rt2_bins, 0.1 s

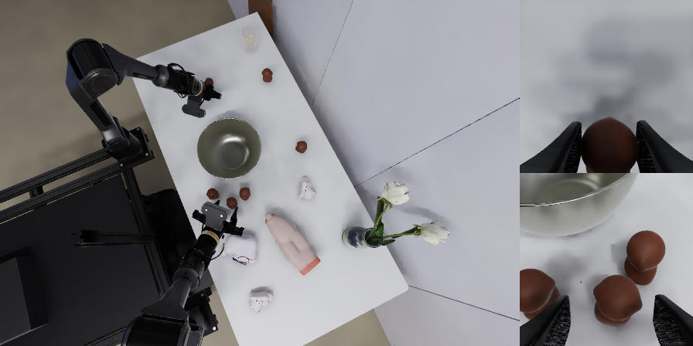R 222 -33 78, 54 54 -65, 71 -70 0, 56. L 314 400 45, 28 32 -90, -72 69 3, 35. Camera 279 -163 953, 10 21 -97, 91 -41 0

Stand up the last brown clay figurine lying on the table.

0 128 128 128 128 128 128 110 128 128 128 128 128 128 255
